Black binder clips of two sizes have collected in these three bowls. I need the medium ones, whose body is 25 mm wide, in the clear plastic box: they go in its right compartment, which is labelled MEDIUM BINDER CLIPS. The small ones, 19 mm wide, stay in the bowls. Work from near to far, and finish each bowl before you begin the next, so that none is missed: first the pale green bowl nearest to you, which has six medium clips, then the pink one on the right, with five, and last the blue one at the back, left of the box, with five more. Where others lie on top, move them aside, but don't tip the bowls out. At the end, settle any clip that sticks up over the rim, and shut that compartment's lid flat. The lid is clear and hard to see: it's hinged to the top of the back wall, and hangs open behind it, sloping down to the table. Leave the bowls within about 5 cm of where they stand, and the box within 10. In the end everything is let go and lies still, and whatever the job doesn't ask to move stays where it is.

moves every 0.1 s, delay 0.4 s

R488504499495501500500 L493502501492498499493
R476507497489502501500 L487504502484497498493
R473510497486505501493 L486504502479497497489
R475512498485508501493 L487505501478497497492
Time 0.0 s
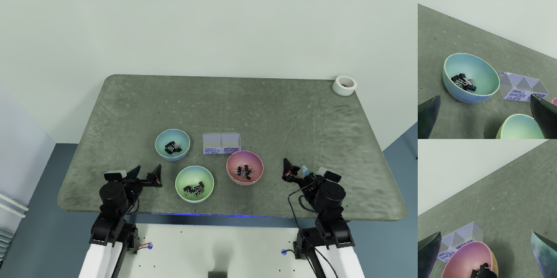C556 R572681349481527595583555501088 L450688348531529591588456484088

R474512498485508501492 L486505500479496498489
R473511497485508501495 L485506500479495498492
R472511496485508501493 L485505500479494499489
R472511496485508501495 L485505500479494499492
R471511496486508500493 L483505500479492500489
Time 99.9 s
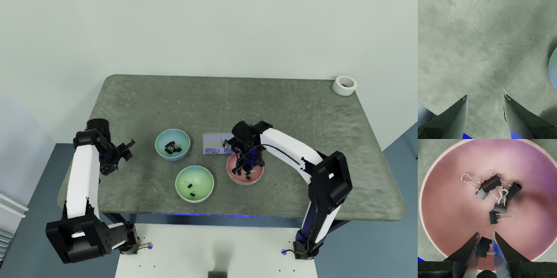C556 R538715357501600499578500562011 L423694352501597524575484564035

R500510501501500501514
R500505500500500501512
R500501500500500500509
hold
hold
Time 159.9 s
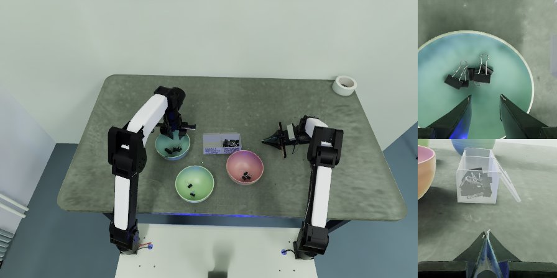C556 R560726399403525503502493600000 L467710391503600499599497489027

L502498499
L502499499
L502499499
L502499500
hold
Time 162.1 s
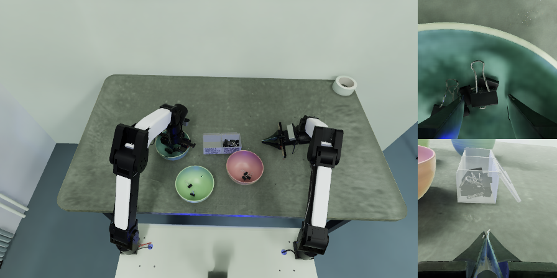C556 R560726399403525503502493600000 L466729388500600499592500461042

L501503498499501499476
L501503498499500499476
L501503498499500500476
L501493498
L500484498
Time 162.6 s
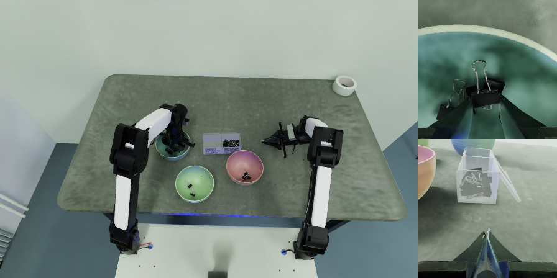C556 R560726399403525503502493600000 L465729389499600499592501461025

L495470495
L488459493
L483452490
L478452488
L485470491
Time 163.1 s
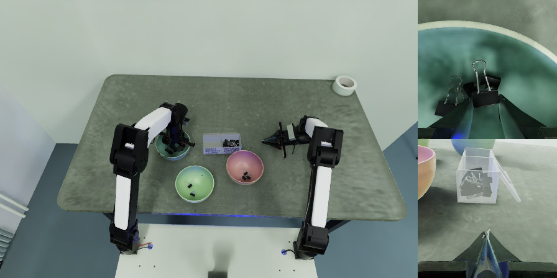C556 R560726399403525503502493600000 L466725387499600498592500460025

L493487495
L498497499
L498497500
L498497500
L498497500
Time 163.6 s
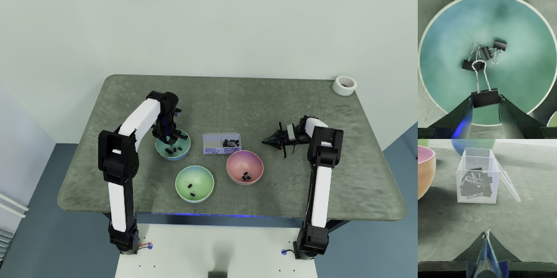C556 R560726399403525503502493600000 L460709384499600498592500461025

L498497500
L498497501
L499497501
L499498501
hold
hold
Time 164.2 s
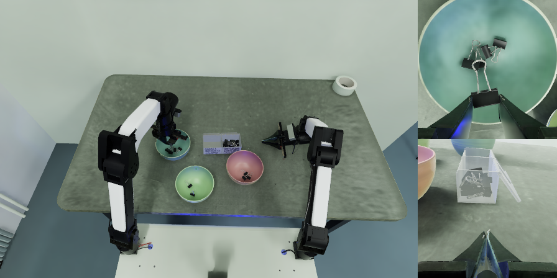C556 R560726399403525503502493600000 L459709384499600498592500461025

hold
L515500503502507499490
L529499507503514497490
L539500509504518497490
L539501509504519497490
L539501509504519497490
L539501509504518497490
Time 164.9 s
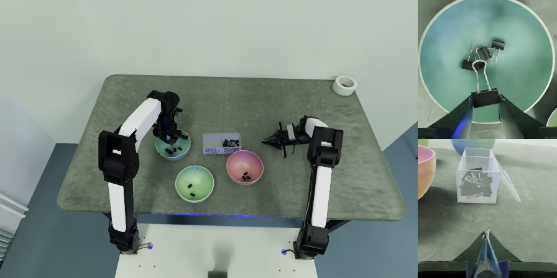C556 R560726399403525503502493600000 L464708385499600501588501453025

L540502509504518497490
L540502508504519497490
L540502508504519497490
L540502508504519498490
L540503508505519498490
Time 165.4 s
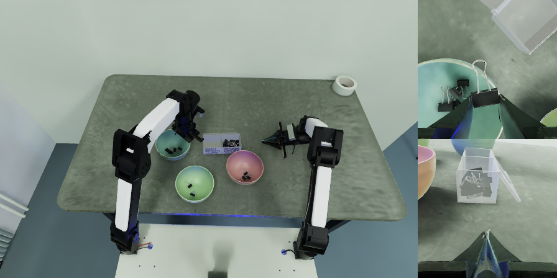C556 R560726399403525503502493600000 L482708389504600507571502429025

L539503507505520499490
L538503509505520499490
L538504508505520500490
L537505507505519500490
L537506506506519501490
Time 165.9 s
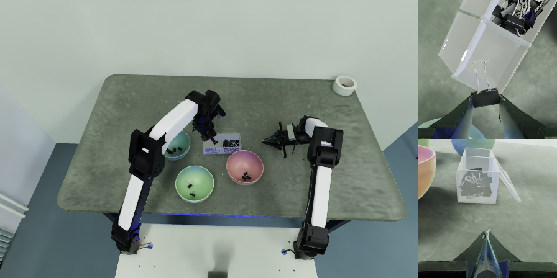C556 R560726399403525503502493600000 L501708393510599513546507411025

L534510506507519500490
L531514505507519500490
L519523506504512500490
L509531504501505501490
L503531502
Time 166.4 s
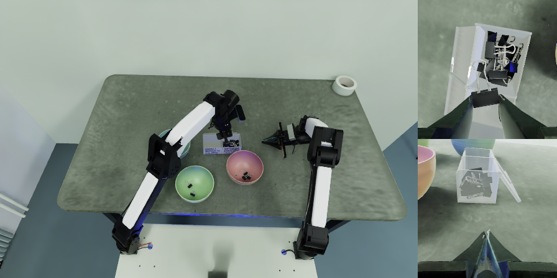C556 R560726399403525503502493600000 L519709396516597519517517403025

L501527501
L502516502500500499514
L502505502500500499506
L502501501
L501502500
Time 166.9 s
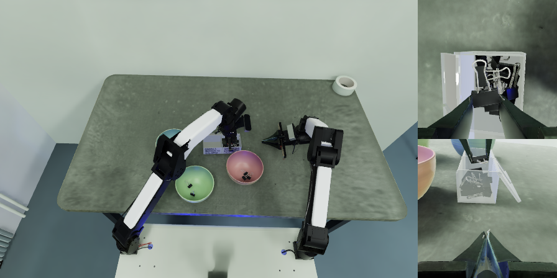C556 R560726399403525503502493600000 L523720396516597520506519402025

L500503500
L500503500
L501503500
L501488499499497499500
L500472499499493498500
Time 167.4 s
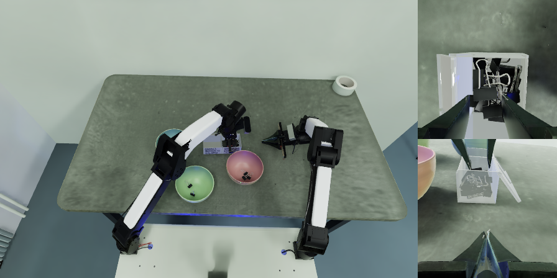C556 R560726399403525503502493600000 L523721397517596521506520402031

L489466497497488498500
L478472494495484499500
L468485492492484502500
L465492493491485503500
L464500491490486505500
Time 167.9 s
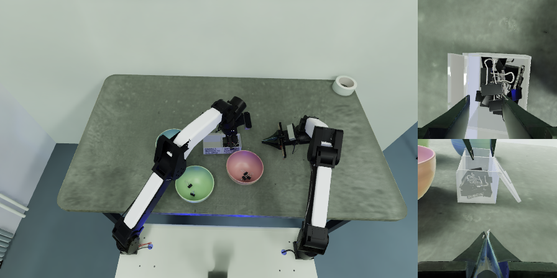C556 R560726399403525503502493600000 L523712397518596522513520403031

L464502489490487506500
L464501490492487504500
L464500491494487503500
L466499493496488503500
L466499495497488503500
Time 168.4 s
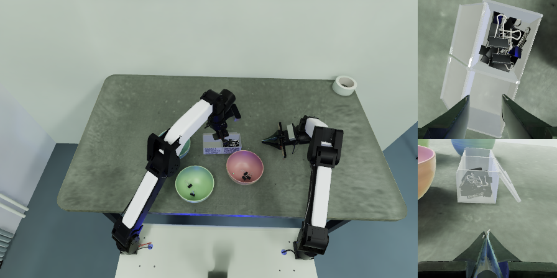C556 R560726399403525503502493600000 L507709395508599512534509406031

L466500495497488503500
L466500495497487503500
L465500494497487504504
L464500494497487504500
L464500493497488504500
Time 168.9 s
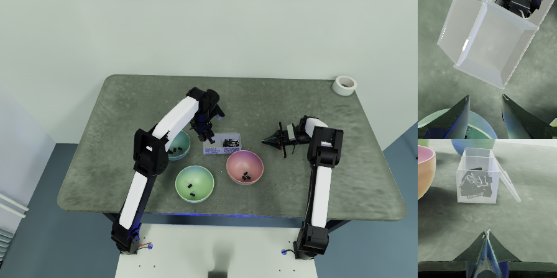C556 R560726399403525503502493600000 L490709391500600504551503414031

L464499493497488505500
L467499493498489505500
L472500493498490504500
L477500495498492503500
L486499497499495503500
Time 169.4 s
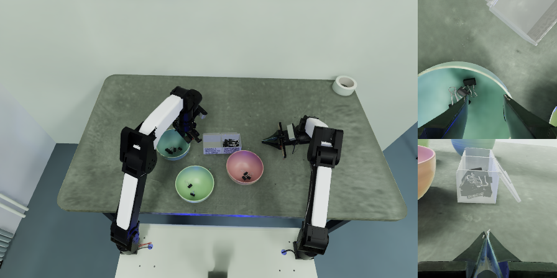C556 R560726399403525503502493600000 L473709389495600499567502425034

L488499496499496503500
L488499495499496502500
L488499496499496502500
L488499497499496502500
L490499496499497502500
